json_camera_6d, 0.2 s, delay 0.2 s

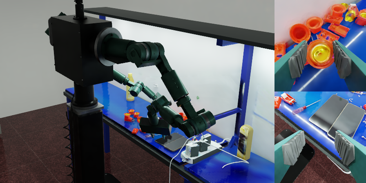R 114 238 1752, 17 51 84, 96 9 -25, 51. L 235 149 2111, 74 65 18, -7 34 -94, 39. Camera 911, 0 -94 -34
{"right": {"position": [0.114, 0.238, 1.752], "rotation": [0.206, -0.853, 0.480, 0.963, 0.091, -0.253], "gripper": 0.051}, "left": {"position": [0.235, 0.149, 2.111], "rotation": [0.669, -0.679, -0.302, -0.073, 0.344, -0.936], "gripper": 0.039}}

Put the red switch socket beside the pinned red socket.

{"right": {"position": [0.117, 0.236, 1.753], "rotation": [0.204, -0.853, 0.480, 0.964, 0.090, -0.250], "gripper": 0.051}, "left": {"position": [0.231, 0.147, 2.108], "rotation": [0.668, -0.681, -0.302, -0.073, 0.344, -0.936], "gripper": 0.027}}
